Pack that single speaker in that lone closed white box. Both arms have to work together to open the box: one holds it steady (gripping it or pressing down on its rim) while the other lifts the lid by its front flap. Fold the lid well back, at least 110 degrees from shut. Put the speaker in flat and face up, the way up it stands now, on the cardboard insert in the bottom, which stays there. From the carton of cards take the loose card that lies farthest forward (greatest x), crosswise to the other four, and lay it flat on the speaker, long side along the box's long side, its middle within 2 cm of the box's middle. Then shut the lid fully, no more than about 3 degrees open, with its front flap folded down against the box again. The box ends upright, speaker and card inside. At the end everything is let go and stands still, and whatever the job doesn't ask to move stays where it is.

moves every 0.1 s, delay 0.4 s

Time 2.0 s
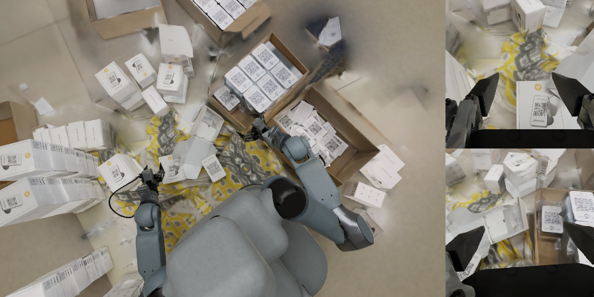C582 R520765317436560548561501580102e612713201 L413793272484568571598500522066e433742127

L499518509490501500500e459483538
L500520505488501499500
L496517506489501500500
L496509504494500501500
L496508502496500501500
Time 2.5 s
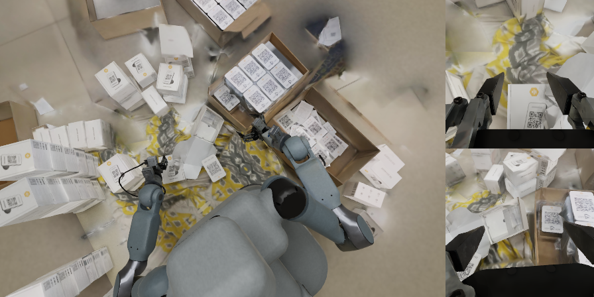C582 R520765317436560548561501580102e612713201 L416807282488580559597498523055e410739148

L502511501494500499500e486489520
L500509502494500499500e485488522
L497506504496500500500
L498507502496500500500
L500507501496500500500e492491516
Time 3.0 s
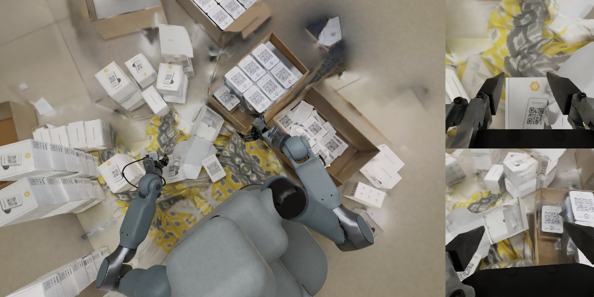C582 R520765317436560548561501580102e612713201 L416812283489587548597500523055e399733160

L499506502496500500500
L498505503497500500500
L499503501e494493509
Le494493506
L497500500
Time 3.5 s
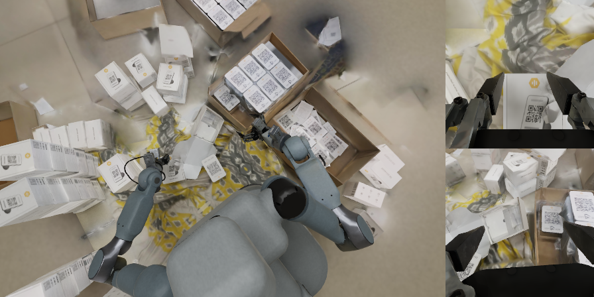C582 R520765317436560548561501580102e612713201 L416816284490591541597500523055e394729168

L498500500
hold
hold
hold
L498513505493500499500
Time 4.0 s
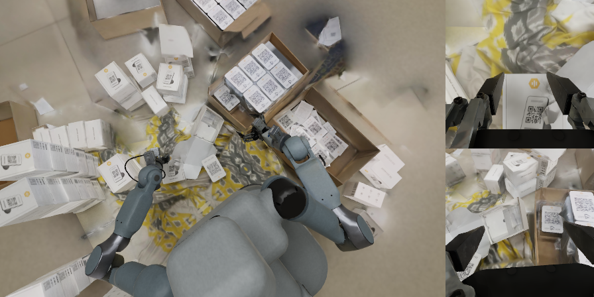C582 R520765317436560548561501580102e612713201 L416817284491591539597500523055e392726174

L498526511486500497500
L495529517484501498500e489466576
L490529515483501499500e494457582
L486532510486501501500
L486534507490500502500
L493527499493500500500
L495526499495500500500e512495526
L495531500495500500500
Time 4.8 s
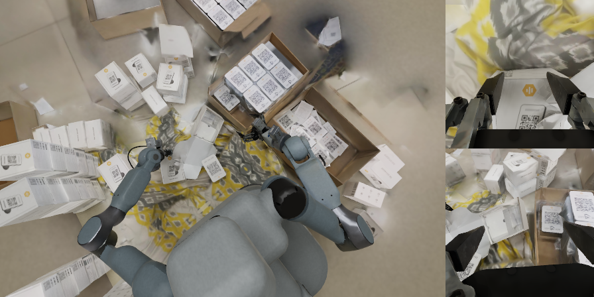C582 R520765317436560548561501580102e612713201 L418830289498599516597498522055e390716199

L497526499495500500500
L498518493497500500500e509497515
L499514490
L499508487499500501500
L502503486499498500500
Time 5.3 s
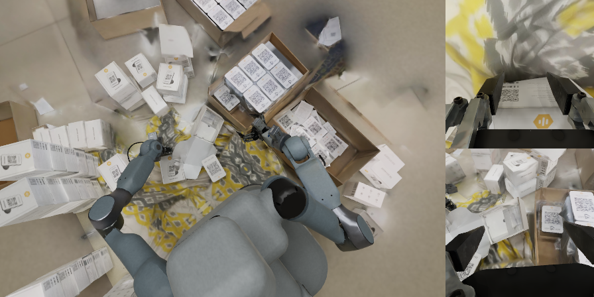C582 R520765317436560548561501580102e612713201 L416844290499600505597500522055e396714215

L502502482499497499500e492489498
L503501479500496499500e490487497
L498500476500497501500
L499501472499496500500
L503501472499496499500
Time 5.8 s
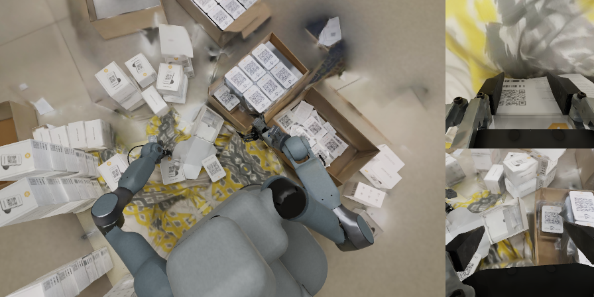C582 R520765317436560548561501580102e612713201 L415849285498600503597501525055e397713216

L505500472500496499500e489492488
L506501472500496499500e490492489
L504500474499497499500
L503500483
L504500487499498499500
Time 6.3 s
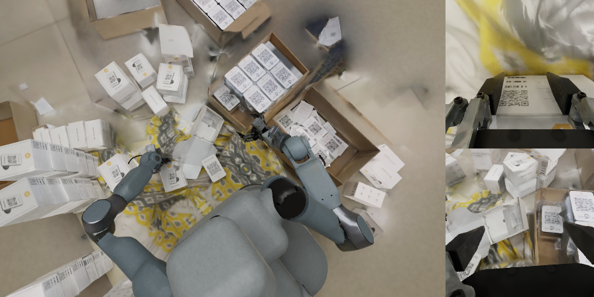C582 R520765317436560548561501580102e612713201 L413849274497600503594501534055e391709211

L504500487500497500500
L504500487
L506501488499499499500
L505501490
L504501490500499499500e498496500
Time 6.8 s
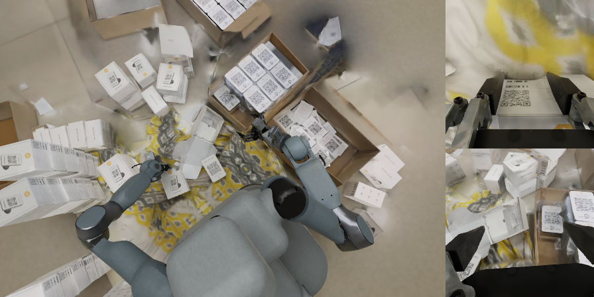C582 R520765317436560548561501580102e612713201 L413849264498600503592501539055e387707206

L504501490500498499500e498496499
L503500490
L502500493
L503500495
L503500497
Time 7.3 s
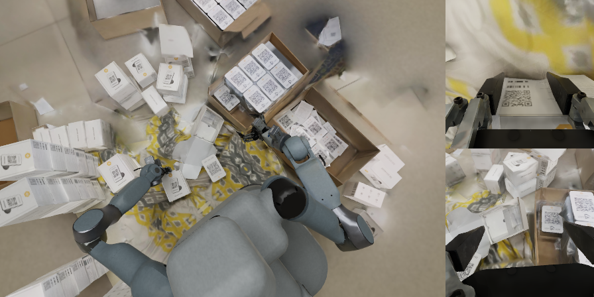C582 R520765317436560548561501580102e612713201 L414849260498600503591501542055e386706203

L502500498
L502500498
L502500499
hold
hold
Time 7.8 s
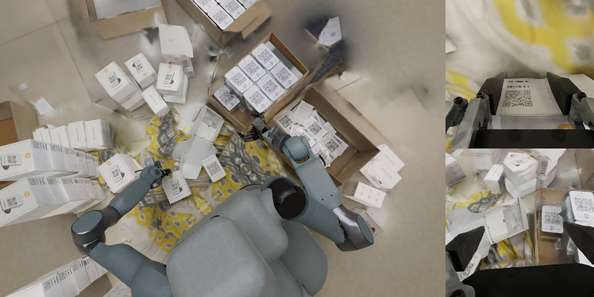C582 R520765317436560548561501580102e612713202 L414849258498600503590500543055e385705202

hold
R489508493499496500494 L500490502500499500500
R478516486498491501494 L499480504501499501500
R473520483497489501495 L498474507
R483515490498493501500e510497518 L500483506
R482514489498493501493e510497520 L501478503503500501486
R479519485497491500494 L502469499504500501486
R474521483497490501500 L504462500504500501491
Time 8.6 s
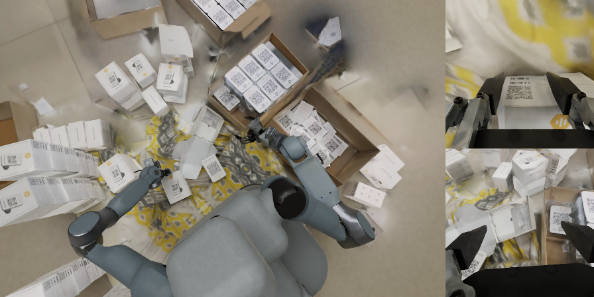C582 R515769313432561542554502584097e613713205 L414844258497600503590501543055e384703201

R482513489499493501500 L504474502503500501500e493493483
R483514489499493501493 L514485493504500498488e494501476
R477518486498491501493 L522490480505500496488
R473521483497490501495e503508533 L528490472505500495492
R483513489498493500500e504503524 L521493482503500496500
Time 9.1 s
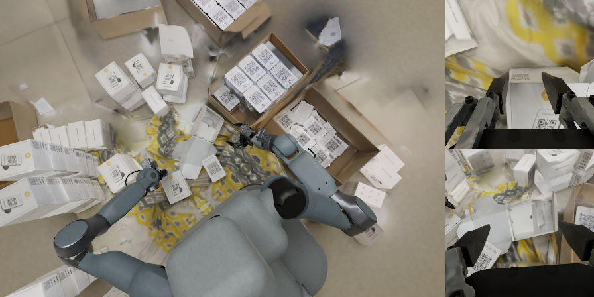C582 R504777307426561529542506591090e617714216 L414831258495600507590502544042e379696195

R483513489498493500494 L521497481503500496490
R478517486498491501494 L523498479505500496490
R474521484497490501495 L529500468504500495493e500509465
R483514490498493501500 L521500478503500496500e501508474
R482513490499493501493 L521501480503499496489
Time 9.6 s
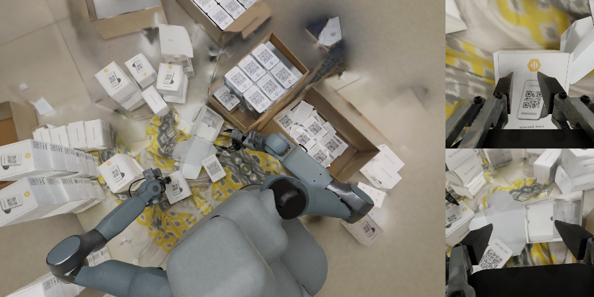C582 R495785300423561517528510595083e617718227 L422826251499599516590494544029e377695183

R478518486498491500494 L522502480506499497489
R474520483497489501500 L529505469505499496492
R483514490499493501500 L522503477502500497500
R483514491499493500493 L521503479503500497490e504508479
R478518486498491500493 L522503479506499497490e506510473
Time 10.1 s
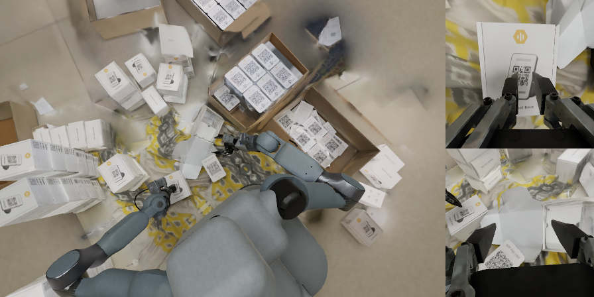C582 R484793293420560503514514598074e614724237 L432825241504597525589485543016e377697171

R474520485498490501495 L528506468505498496500
R483514490498493501500 L520503479503499497500
R482514490498493501493 L510503488
R477518487498491501494
R472520484497490501500
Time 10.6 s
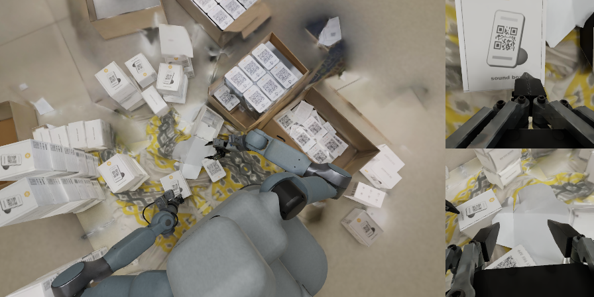C582 R474801285420559488498517598066e608732247 L443827230508594534588477542000e379701160

R482513491498494500500
R482513491499494500493
R478518486498491501493
R473520483497489502495
R483514491499493500500
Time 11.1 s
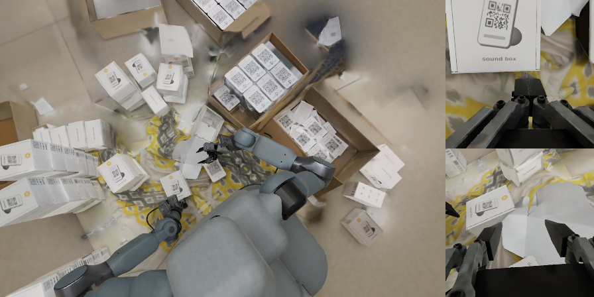C582 R463809278422557474484521596059e597740255 L447828225510593535587475542000e380702158

R483514491499494500487
R478518486498491501487
R474519484497490501491
R483514492498494500500
R486512494499495500500
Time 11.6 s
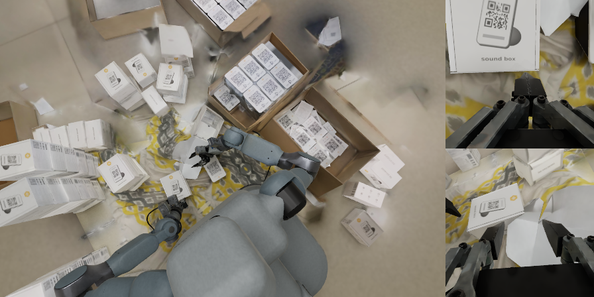C582 R454817272426555462470524592051e585746261 L447828225510593535587475542000e380702158

R487512492499494500500
R486510492499495500500
R490509495500496500500
R492507495499496500500
R493505496499497500500
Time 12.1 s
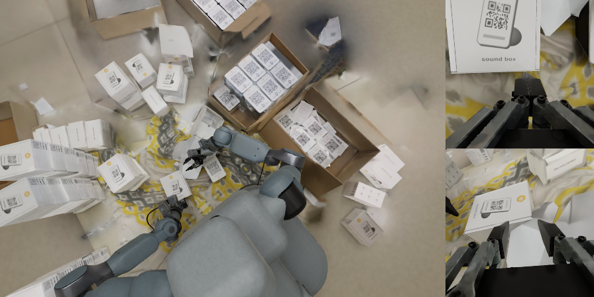C582 R444824265432553449457527586040e572751265 L447828225510593535587475542000e380702158

R494505497
R495505496500498500500
R495504496
R495503498500498501500
R496503497500498501500
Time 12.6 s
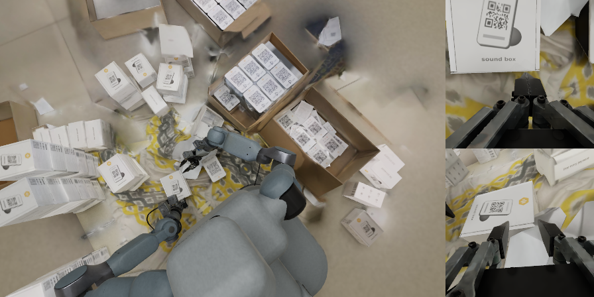C582 R440827263434552446453528584040e565753267 L447828225510593535587475542000e380702158

R498503498
R499501499
hold
hold
hold
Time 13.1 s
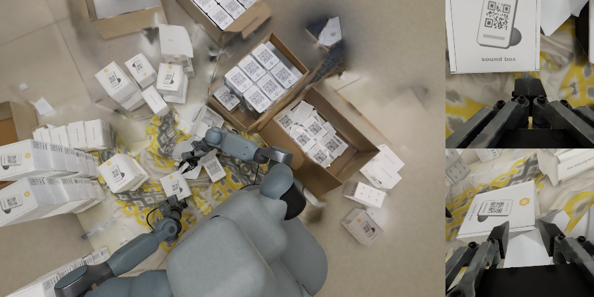C582 R439829261435551444450528582040e561754268 L447828225510593535587475542000e380703158

R498504498 L503512497
R498508498 L505521494
R498509498499501499500 L505524490
R499506500 L503515492
R499504500 L502513497
R500504501 L501513501
R500503500 L500512500e504509499
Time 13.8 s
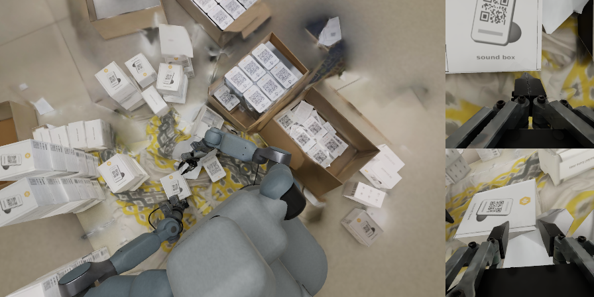C582 R438831260436551443450528582040e560754268 L449832225510593536587474542000e381705159

R500503500 L499510500e504507497
R499503500 L500508500
R499503501 L500507500
R499502501 L501507500
R500502501 L500507500
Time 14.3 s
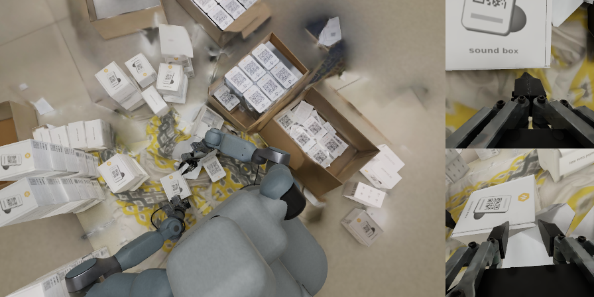C582 R438833260436551443451529582040e559754267 L450839224510593535587475542000e382710161

L500507500
L500504500
hold
hold
hold
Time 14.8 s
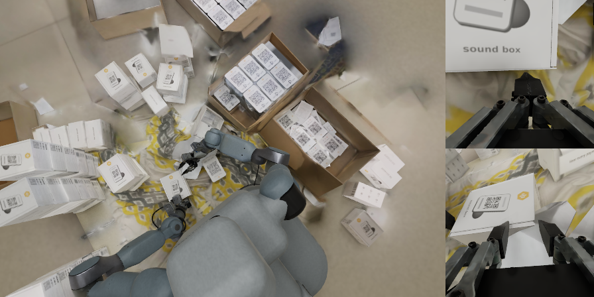C582 R438834260436551443451529582040e559755267 L450842225510593535587475542000e383712162

R500502499 L499500501
R500504498 L499500502
R502505497 L498500503
R503505497 L498500504
R504505495 L497500504
R506506493 L498499504
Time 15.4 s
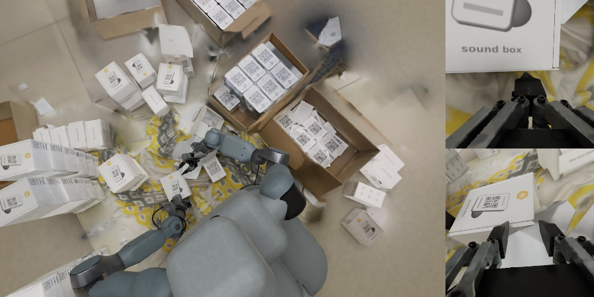C582 R438834260435551444451528582040e559755267 L450843225510593535587475542000e384713162

R506505493 L497499505
R507505492 L496499508
R507505493 L496491507
R507505494 L496482506
R507505494 L497476506
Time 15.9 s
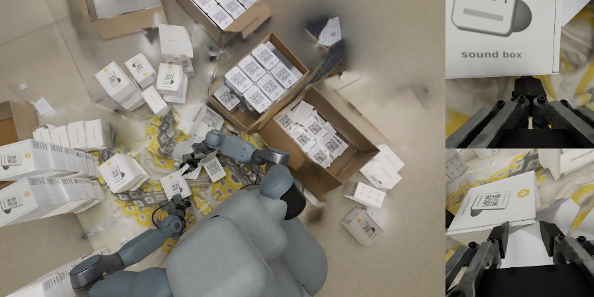C582 R438835259435551444451527583040e559755266 L450843226510593535587475543000e384713163

R507505494 L497475507
R506504495 L496474509e497488486
R506504495 L496474510e497489485
R506505495 L496474512
R506504495 L495473513
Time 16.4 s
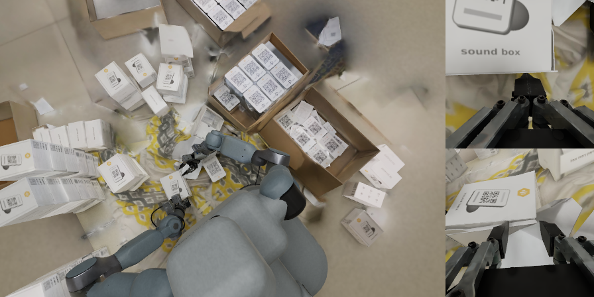C582 R438835259434551445451527583041e559755266 L450838225511594533587475543000e382710161

R506504495 L494472515
R505504496 L493471516
R505504496 L492470519
R505504496 L490469521
R505504496 L489468524e499489490
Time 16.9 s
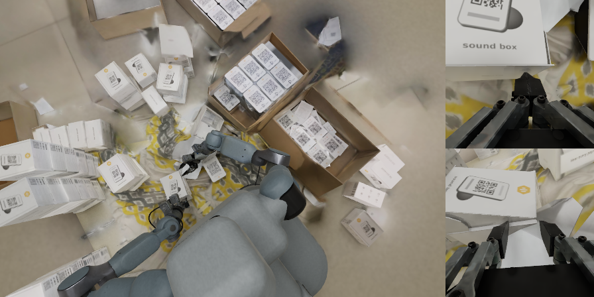C582 R438835259434551445451527583041e559755266 L449827226511594533587475543000e381704156

R505504496 L487468526503500501500e499491491
R504504497 L485470529503499501500
R504504497 L483471531503499502500
R504504497e502498504 L481473534503500503500
R504504498e502498505 L480474536502500504500
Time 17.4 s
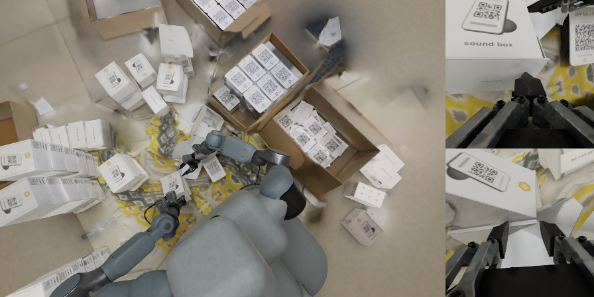C582 R438835259434551445451527583041e559755266 L448814230512594532587475542000e380699153

R504504498 L478478537502499505500
R503504498 L477481538502499506500e498503515
R503504498 L477486535501499506500e499505517
R503504499 L477491533500498505500
R503504499 L477496530499499505500
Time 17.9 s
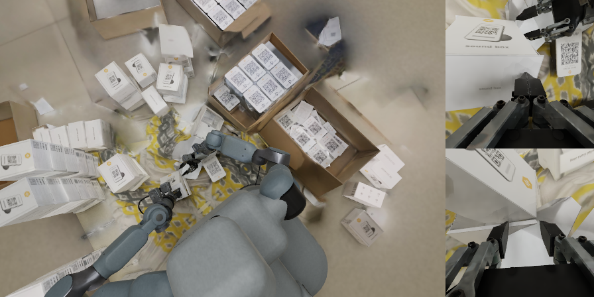C582 R438835259434551444451528583041e560754267 L444802242511594532587475542000e378695155

R503504499 L477498530498499505500
R503504499 L478503528497499504500
R502504500 L479506528498499504500e502509521
R502504500 L479509526498499504500e504511520
R503504500 L483511525497499504500
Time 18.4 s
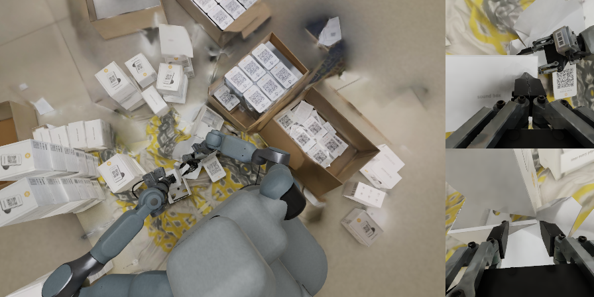C582 R438835259435551444451528582041e559754267 L436795259505594533589481542000e377697166

R503504500 L484514524497499503500
R502504500 L484516523498500503500
R502504500 L485518520
R503504500 L487518516
R503504500 L490515511
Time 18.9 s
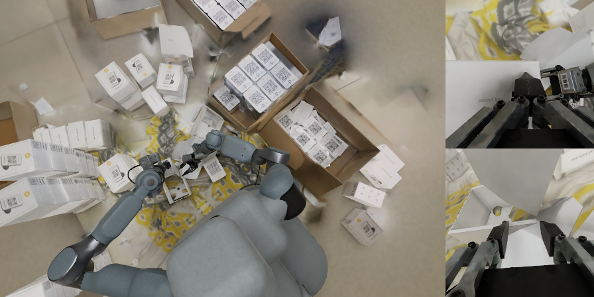C582 R438835259435551444451528582041e559754267 L427796274499595531589487543000e378700178

R502504500 L493504506
R503504500 L495496503
R503504500 L496492504
R502504500 L496491506
R502504500 L496492505
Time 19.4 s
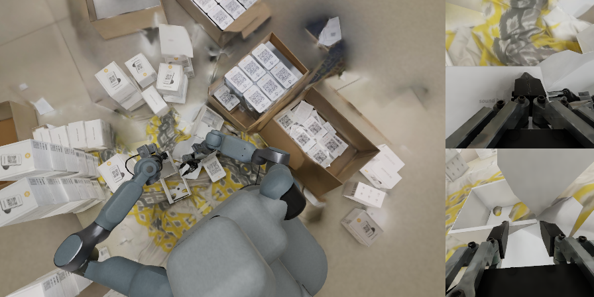C582 R438835259435551444451528582041e559754267 L422802284497595530590489543000e380703186

R503504500 L496493504e498490506
R503504500 L497493504e498488507
R502504500 L497493505
R502504500 L497495503
R503504500 L498497501
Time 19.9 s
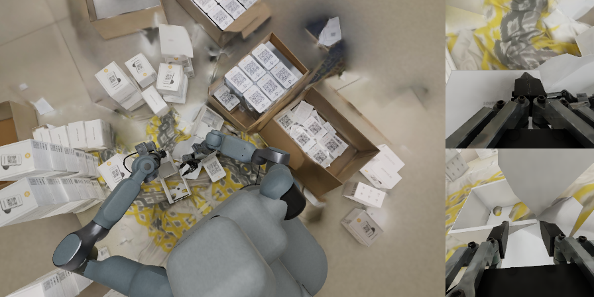C582 R438835259435551444451528582041e559754267 L421800286497596529590489543000e380701188

R503504500 L498498500
R502504500 L498499500
R502504500
R503504500
R503504500
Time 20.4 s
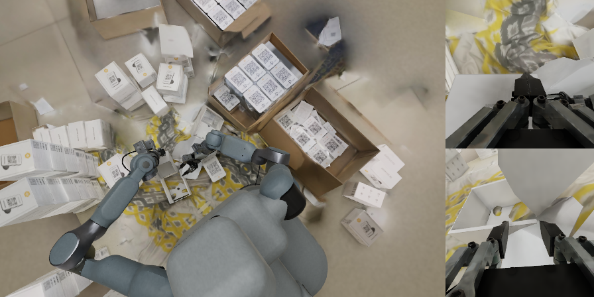C582 R438835259435551444451528582041e559754267 L420797287497596529590490543000e379698189

R502504500
R502504500
R503504500
R503504500
R502504500
R503504500
R503504500
R502501502 L500489489497506502514
R501498504 L500478479494512504510
R501498505 L502478485497510504508
R507494511 L501481483497511504512
R513489516 L499481473494515504511e493468495
R508490514 L498485483497510502507e494467499
R510490506501507497508 L493491482500511501509
R516489500500512492508 L488496471500515501508
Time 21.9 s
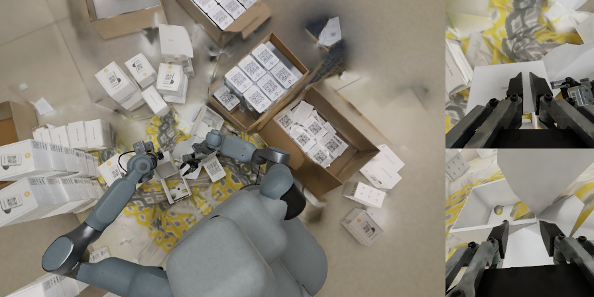C582 R440835259436551443451529582041e560754267 L419791281496597523595497531012e377692187

R515489498500509494506 L491497475499511500505
R511487499500508495510 L491497477500511500508e498458490
R515487501500511493509 L486498473500515500507
R514489500500509494506 L485500473499511501505
R514488498500510494510 L487501473499511501509
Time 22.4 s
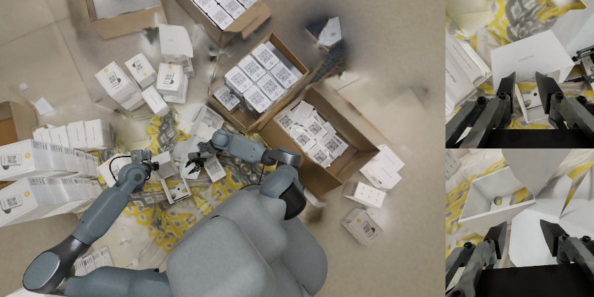C582 R448833262436558450461532586047e571752265 L416786269498598520600501509027e374679180

R516487501501512492509 L488501469500515500508e503473479
R514489499500509494506 L488501474499511500505e503476484
R514488499500510493510 L489504474499512500511
R520488501500514490509 L489507472500517499510
R512488499500509495506 L493507478499509499507
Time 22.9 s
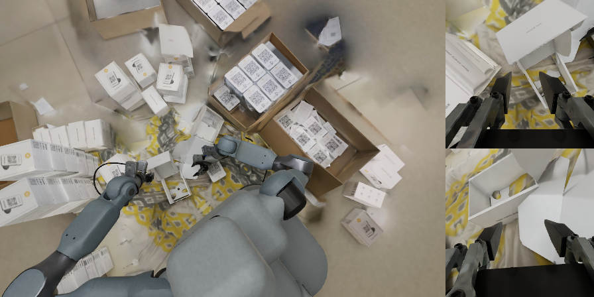C582 R459830261438569462485537592063e584748257 L409785255502598521598501482040e374663171

R509490501500509495509 L495509485503508497500e503486496
R515493506500513490508e525459580 L496512485507513495500e504486492
R521497505502513486509e515462577 L492519476506513493500
R516498502501513485505e501475555 L495520480508512491500
R509497501500513487506 L496523484509512491500
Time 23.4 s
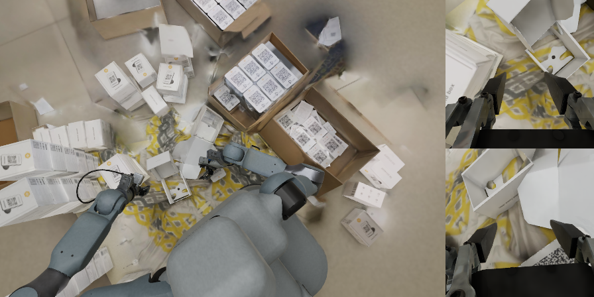C582 R466827259441576473507539592075e592743254 L405788246509597523592500461050e376658162

R504496505501513489500 L499527484508512491500
R504497506501513489505e487504512 L499529484508512491500
R503497506500513489500e485509506 L499529484508512491500e496527503
R501497507500514489505 L499530484508512491500e496530508
R502497507500514489500 L499529487509511491500
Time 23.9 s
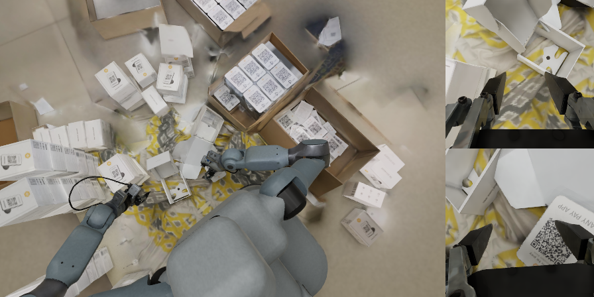C582 R474828262456588486537533587085e595734275 L404796238528590533581497441050e376659157

R502497507500514490512e481512502 L499530487508512492500
R503499507500513490510e481507510 L499528487507511492500
R500498508501508494507 L498520491505508495500
R499498506501507495500 L498517492504506497500e502526501
R501499505500508494500e486500514 L501514494504506496500e503527497
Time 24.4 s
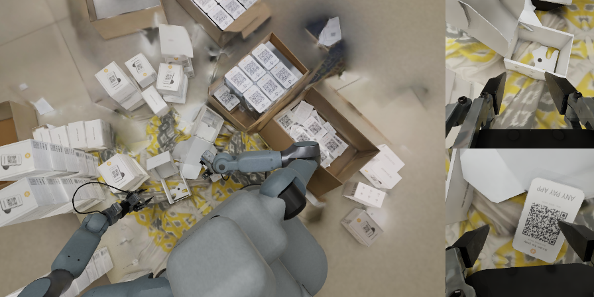C582 R479829264475597495564521574093e588740274 L405809232550577539565496424050e374671161

R497498505500507496500e486497520 L501513495504505496500
R500499509501504496500 L500511495503505497500
R501499505500504497500 L501508497502504497500
R499498504501504498500e491495516 L501507497502503498500e504517492
R500499505501506496500e487495519 L501505498e504514485
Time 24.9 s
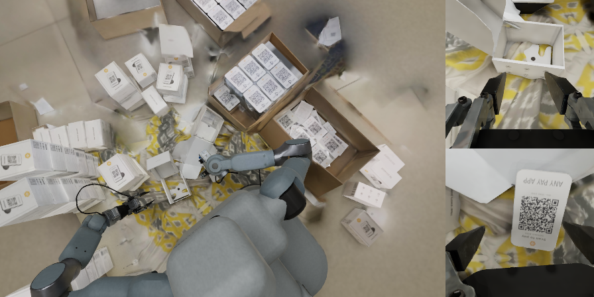C582 R481829265487599497577512563101e581742277 L405818228562568539553499415050e375684166

R503500509501507493500
R503500507500509493500
R500498505500507496500 L502500499
R497498505500503498500e492496512 L502501498e502504491
R496497504e494494513 L501500498e502504491
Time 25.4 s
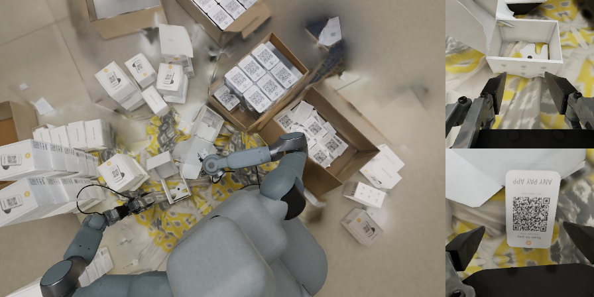C582 R483829266495600499582505556101e576741284 L405821227567564538549501413050e376692165

R497498506 L501499501
R499499503
R499498502
R498498502
R499498502
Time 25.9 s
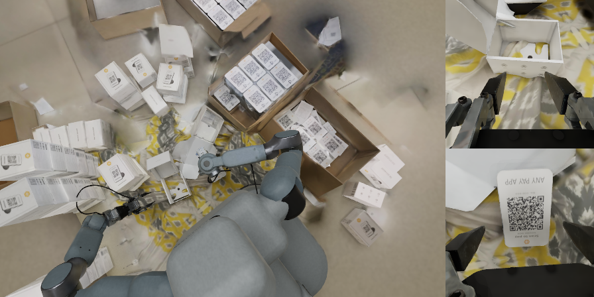C582 R484830267501600499586500551101e571742286 L405821227567564538549500413050e376693163

R499499502
hold
hold
hold
hold
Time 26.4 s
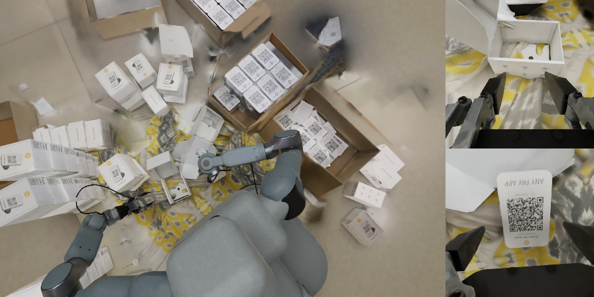C582 R483829268501600499586500550101e571741286 L405821227567564538549501413050e376693163

R503515499
R505527499
R509524497
R506520495
R503520497e498499502
R504520496e497499503
R503513499
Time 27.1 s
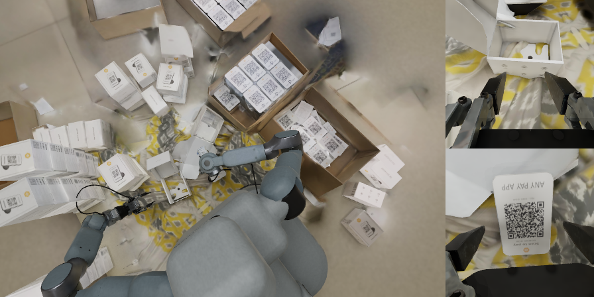C582 R484835269500600500587500550101e572742286 L405821227567564538549501413050e376693163

R501510500
R499510499
R500510499
R500509498
R500508497
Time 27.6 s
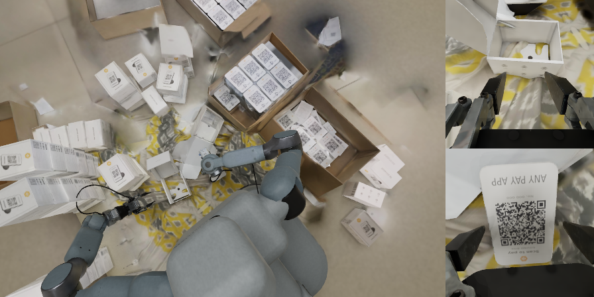C582 R486843268501600499587500550101e571742286 L405821227567564538549501413050e376693163

R500508497e497499503
R501508497e498498504
R501505499
R501503499
R500501499
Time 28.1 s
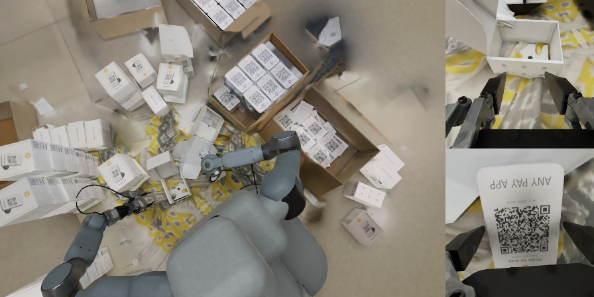C582 R485847268501600499587500550101e570743285 L405821227567564538549501413050e376693163

hold
hold
R500501499500500501460
R500501499500500501460
R501500500500500500460
R501500500500500500460
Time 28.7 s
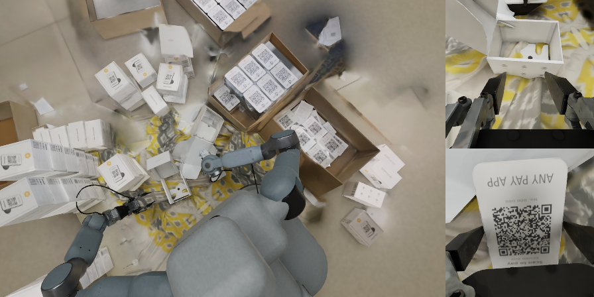C582 R486848268501600499586500550101e569742286 L405821227567564538549501413050e376693163

R501501500500500500460
R503481500
R504461501
R498449501
R493447502
